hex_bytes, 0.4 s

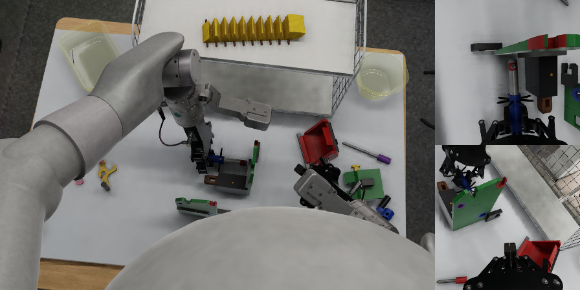R 157 931 263, -49 53 69, 57 -40 72, 0. L -18 989 307, 22 93 -29, -13 -27 -95, 16. Camera 1021, 0 95 32, 100 0 0

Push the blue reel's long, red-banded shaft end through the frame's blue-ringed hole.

8806AC9038E484D652FFF7FC7FF8008037F8805FFF
